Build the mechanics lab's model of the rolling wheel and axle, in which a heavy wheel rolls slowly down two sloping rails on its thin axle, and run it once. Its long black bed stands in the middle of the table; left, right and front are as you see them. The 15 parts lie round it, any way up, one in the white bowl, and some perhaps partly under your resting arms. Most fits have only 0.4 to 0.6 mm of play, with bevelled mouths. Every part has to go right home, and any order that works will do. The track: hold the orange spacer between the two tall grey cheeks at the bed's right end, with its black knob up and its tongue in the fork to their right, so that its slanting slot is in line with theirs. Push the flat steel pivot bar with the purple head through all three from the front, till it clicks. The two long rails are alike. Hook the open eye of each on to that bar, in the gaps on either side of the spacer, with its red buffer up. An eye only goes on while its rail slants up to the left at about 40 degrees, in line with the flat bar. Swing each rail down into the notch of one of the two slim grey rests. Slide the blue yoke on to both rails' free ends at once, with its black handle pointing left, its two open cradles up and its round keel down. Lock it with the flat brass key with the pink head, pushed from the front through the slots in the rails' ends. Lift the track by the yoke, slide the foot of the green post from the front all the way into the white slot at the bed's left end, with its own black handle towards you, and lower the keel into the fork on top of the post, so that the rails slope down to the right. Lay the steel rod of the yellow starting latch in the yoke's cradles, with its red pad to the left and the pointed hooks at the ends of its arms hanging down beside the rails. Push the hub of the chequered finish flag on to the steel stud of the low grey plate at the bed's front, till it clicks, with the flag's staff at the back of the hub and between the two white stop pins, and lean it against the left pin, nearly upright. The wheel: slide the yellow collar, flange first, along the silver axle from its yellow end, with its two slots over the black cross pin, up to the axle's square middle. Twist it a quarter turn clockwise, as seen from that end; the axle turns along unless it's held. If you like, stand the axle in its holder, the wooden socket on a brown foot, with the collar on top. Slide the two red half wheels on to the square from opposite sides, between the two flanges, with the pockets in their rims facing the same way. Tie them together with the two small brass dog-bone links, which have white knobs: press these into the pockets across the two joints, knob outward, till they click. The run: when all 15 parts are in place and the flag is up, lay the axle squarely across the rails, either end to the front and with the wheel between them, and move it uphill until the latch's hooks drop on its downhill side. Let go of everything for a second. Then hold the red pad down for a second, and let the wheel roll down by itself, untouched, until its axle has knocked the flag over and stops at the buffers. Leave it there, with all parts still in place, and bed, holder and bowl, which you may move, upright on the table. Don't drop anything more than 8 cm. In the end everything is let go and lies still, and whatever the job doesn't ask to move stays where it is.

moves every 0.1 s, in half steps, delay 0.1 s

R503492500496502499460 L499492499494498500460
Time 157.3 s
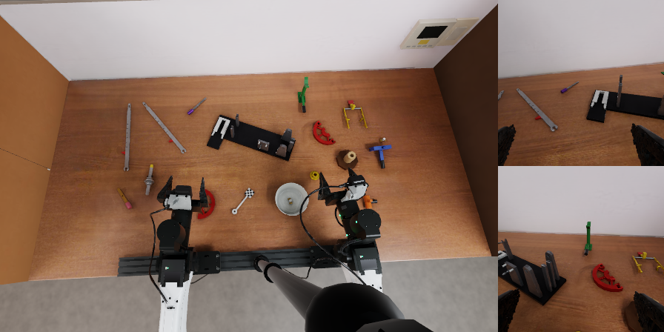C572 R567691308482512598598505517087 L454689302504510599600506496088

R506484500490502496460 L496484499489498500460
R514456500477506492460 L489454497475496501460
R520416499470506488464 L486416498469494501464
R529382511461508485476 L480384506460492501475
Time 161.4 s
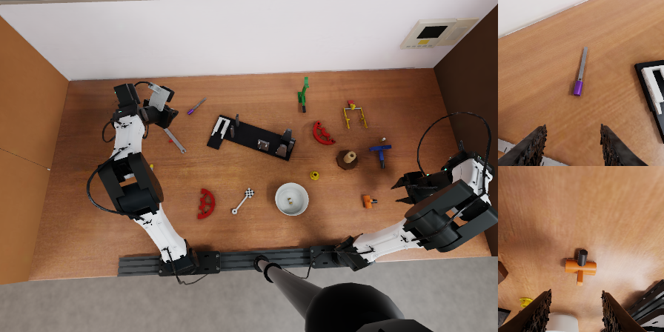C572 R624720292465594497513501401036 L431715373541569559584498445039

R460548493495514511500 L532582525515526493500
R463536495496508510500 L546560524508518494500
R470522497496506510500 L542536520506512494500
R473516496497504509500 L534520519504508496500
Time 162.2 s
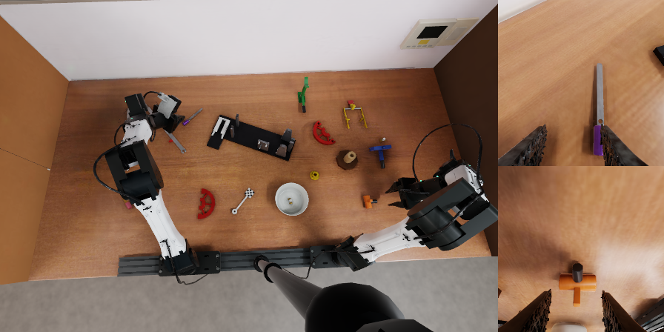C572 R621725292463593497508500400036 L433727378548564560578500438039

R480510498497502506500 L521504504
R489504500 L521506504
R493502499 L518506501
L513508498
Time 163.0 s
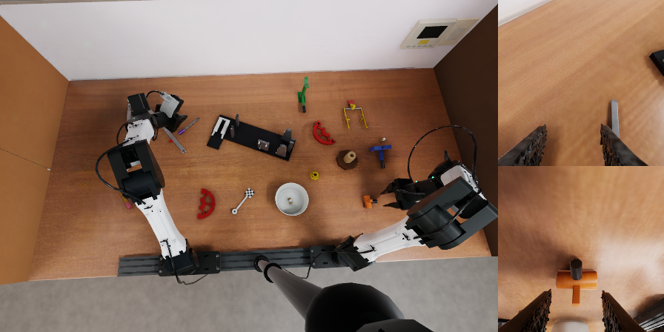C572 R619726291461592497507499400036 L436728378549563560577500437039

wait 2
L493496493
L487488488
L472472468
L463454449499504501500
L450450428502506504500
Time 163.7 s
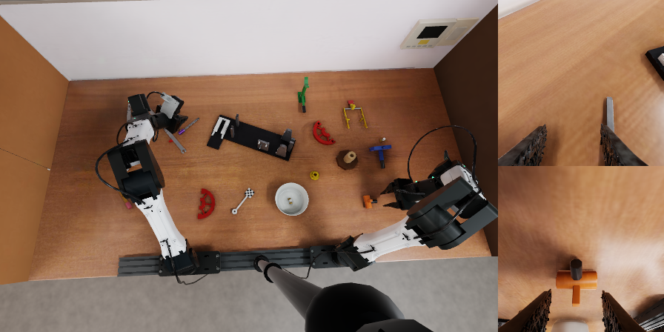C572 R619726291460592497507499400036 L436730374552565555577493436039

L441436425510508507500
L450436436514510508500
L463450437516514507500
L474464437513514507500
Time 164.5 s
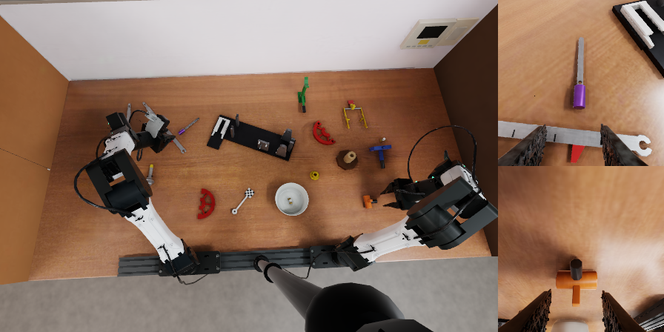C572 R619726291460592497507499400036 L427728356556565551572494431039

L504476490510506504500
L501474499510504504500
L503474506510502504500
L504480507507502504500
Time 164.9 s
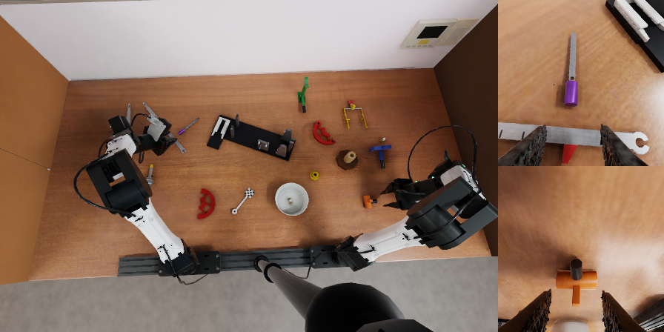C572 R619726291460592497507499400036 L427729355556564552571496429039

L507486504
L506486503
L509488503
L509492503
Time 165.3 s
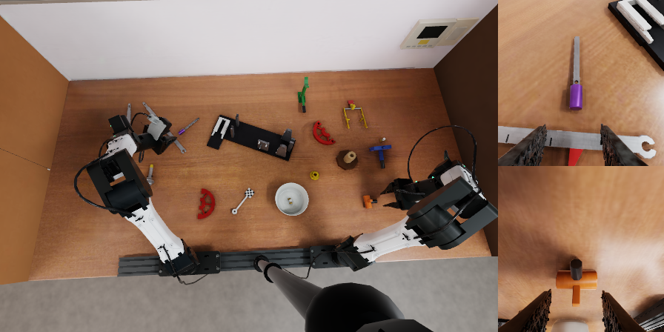C572 R619726291460592497507499400036 L428729356556564553570498429039

L506492500
L504494496
L501494496
L501494496
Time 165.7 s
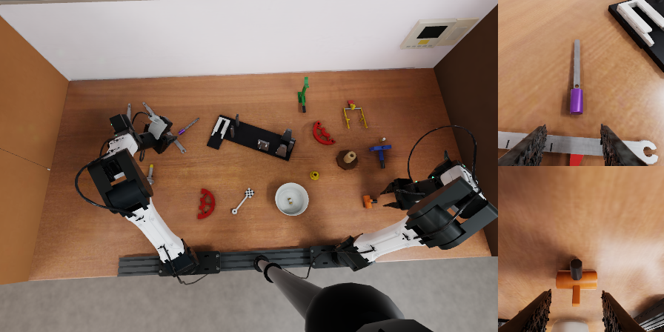C572 R619726291460592497507499400036 L428729357556564553570498429039

L501494496
L501494496
L501494496
L500492497
L500490500
L500490500
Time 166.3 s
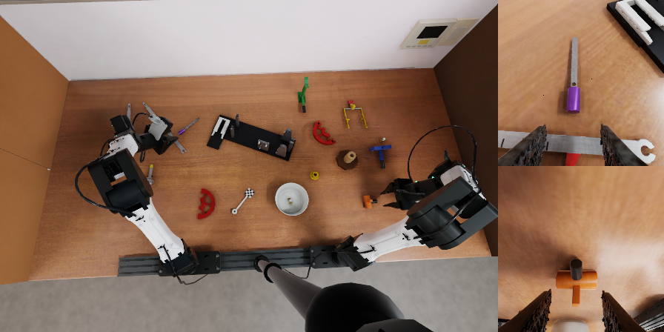C572 R619726291461592497507499400036 L429730356556564553570497429039

L499488501
L499488501
L497488503
L497492503
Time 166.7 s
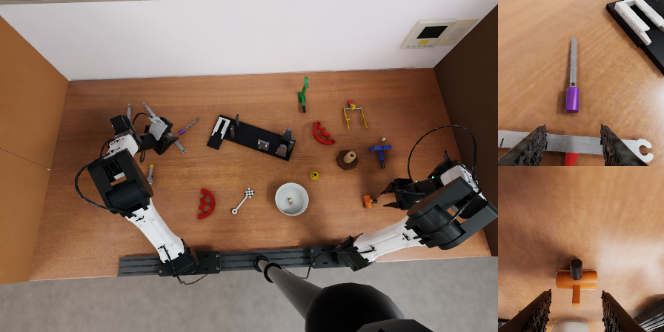C572 R619726291461592497507499400036 L429729356556564553570498429039

hold
hold
hold
R499504501501500496500 L503504503
R496508502503500491500 L506508506501500501500
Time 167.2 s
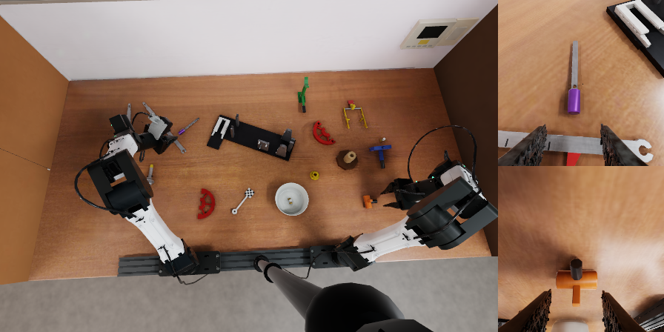C572 R619727292461592497507500400036 L428728356556564553570498429039

R489518500501500484500 L512518514
R486524498499500480500 L517528517501500501500
R486522495498502484500 L517532511
R490520493496504493500 L517540505493500499500
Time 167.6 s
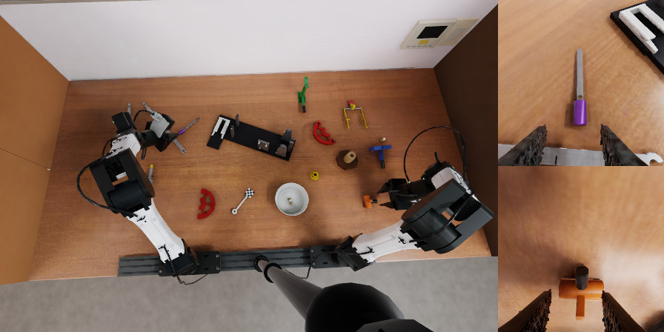C572 R616730293470595500509503400036 L430728360554562556570504428039

R496520493494504497500 L513546501491498497500
R497520494 L511548503491498497500
R494522494 L511554500490498496500
R493522493 L511558497489498495500
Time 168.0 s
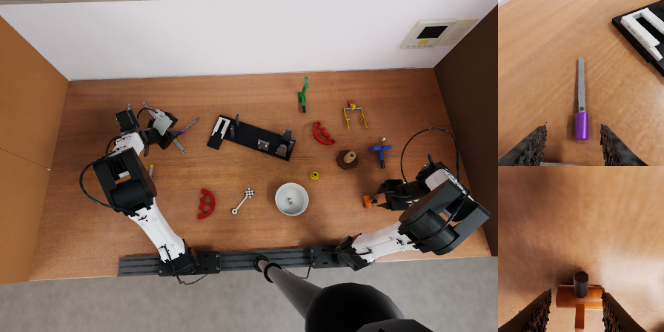C572 R616732293472596500508503400036 L432728362554562557570505428039

R493524493 L510558498490498496500
R493524493494502503500 L510556498490498496500
R493522493494502503500 L510552495490500496500
R493518490493502504500 L507550493490500496500
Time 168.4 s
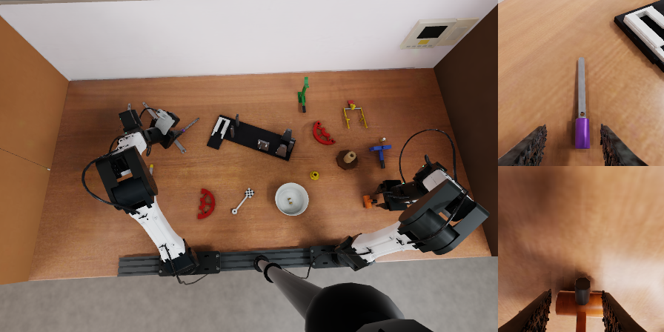C572 R615734293473596501508503400036 L433730363554562557570505429039

R494516492493502504500 L503546491490500496500
R496514493493500504500 L503544491490498496500
R496514493493500504500 L501542493491498497500
R496514493493500504500 L501544493491498497500
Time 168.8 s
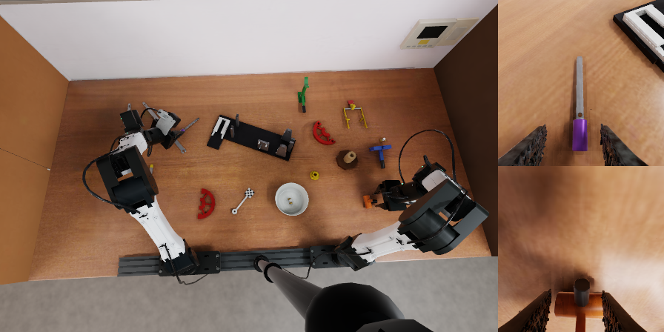C572 R615734292473596500507502400036 L433731363554563556570504429039

R498510496 L501536493493500496500
R501506499 L501522496
L500506500
hold
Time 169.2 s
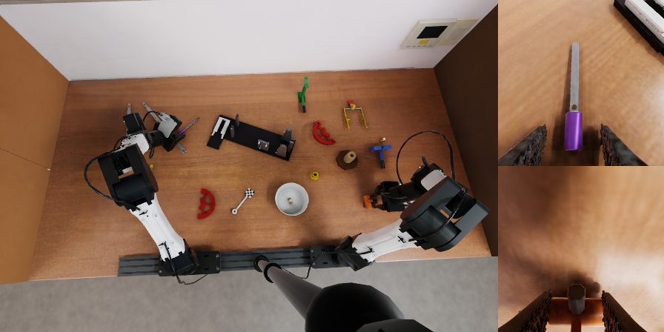C572 R615736292471596498507500400036 L434735362555564554570501429039

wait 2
R503498503
hold
R503498503
R503498503
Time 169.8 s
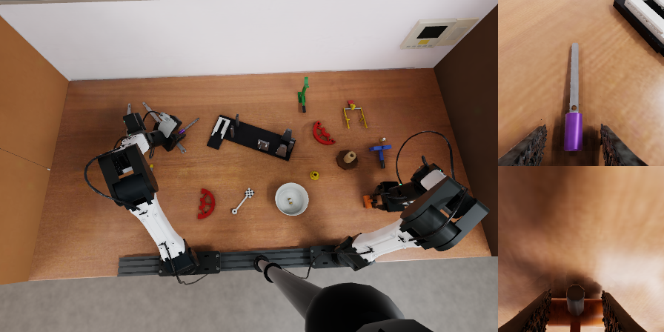C572 R615736291471596498507500400036 L434735362555563554570500429039

R503498503
R503498503
R503498503
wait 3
R501500501501500499463 L500500500499500501461
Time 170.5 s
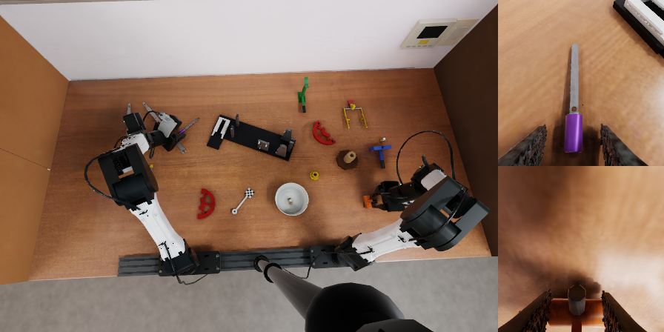C572 R615736292472596498507500400036 L434735362555563554570500429039

R500500500501500499463 L499500499499500501461
R499500499500500500487 L499500499499500501485
R499498499500500500489 L499500499499498501489
R499498499500500500489 L499500499500500503489
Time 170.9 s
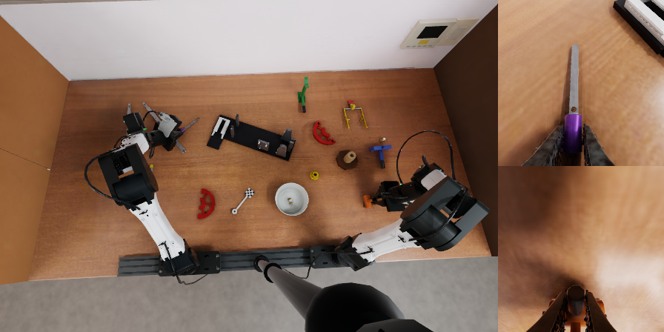C572 R615736292472596498507500400011 L434735362555563554570500428013

R500500500500500500489 L499500499499498501489
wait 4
R499494499 L499496499
R499488499 L499492499
R500470500 L499476499
R500452500 L499458499
R501436540521484495490 L519438507499498513490
R499428576538468492490 L536420517499498527490
R476424618556442493490 L571402526503492547490
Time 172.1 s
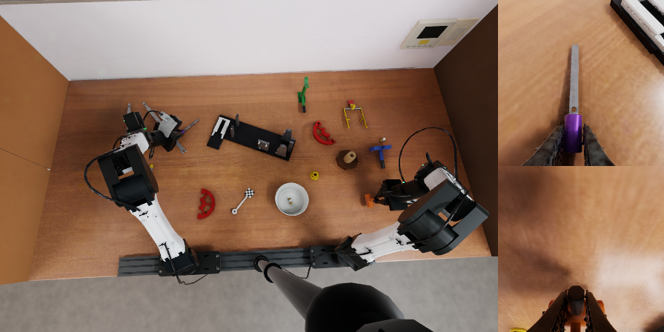C572 R615727297475597503516507402011 L438732361549571550571501429013

R454420641569424497490 L598392530506486561490
R433414649578414497490 L608372520516474567490
R425406646581412496490 L601364510524464570490
R410396633581410496490 L579354489534454560490
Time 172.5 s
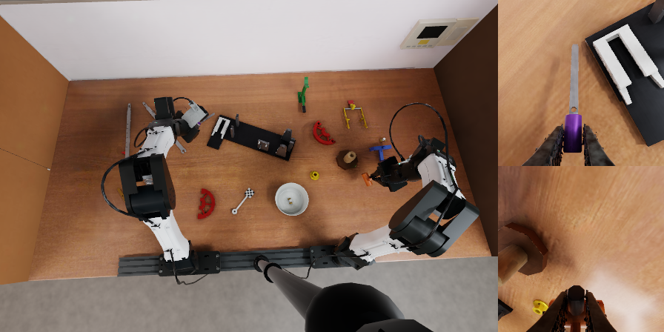C572 R607718317474594522550533420011 L458718363524581554568525431013

R403390623581410496490 L560348480542446554490
R388392612583408496490 L547342462551444543490
R377396607586404496490 L540336452557444532490
R364422591586402496490 L556382438551452518490
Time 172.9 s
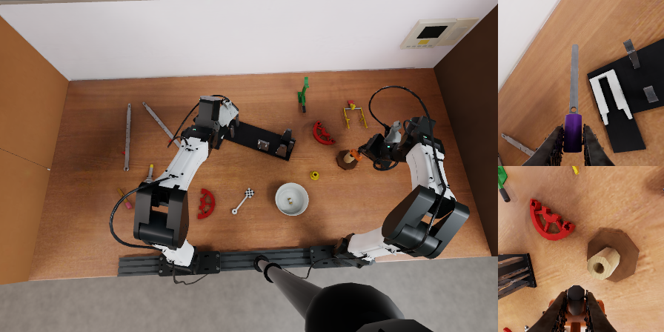C572 R592705336463582543579553468011 L474698358493570572567556452013

R358444580588402498490 L575426430544462509490
R349464555586404499490 L587494423528474499490
R341488525578404499490 L593534420518484495490
R340506497571406501490 L584542423515488493490
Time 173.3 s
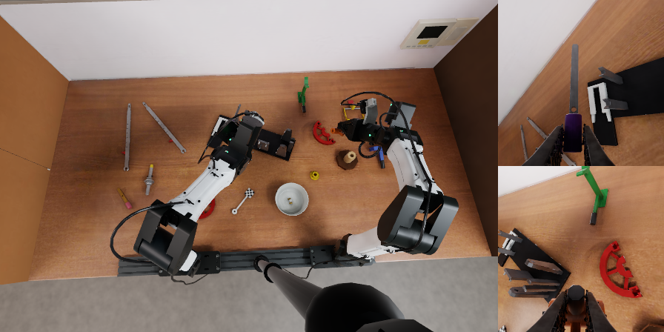C572 R571696352443559557582545535011 L491695345482557580567567467013

R345508483571410501490 L582546426514492491490
R368506468564420503490 L567548429513494493490
R383504458554430504490 L555542433511496491490
R408506454545442504490 L544532439511496491490
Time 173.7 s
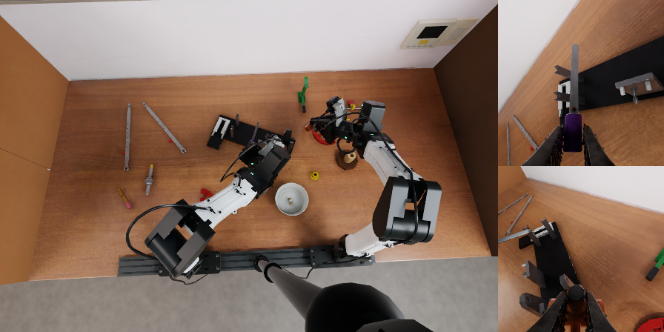C572 R549695353423541549560520578011 L506704332484554583567567469013

R421508455538450506490 L540528444511498491490
R437518456530458506490 L534524447513498493490
R447524458523464505490 L530524448511500494490
R461534463511474505490 L523520453510498493490
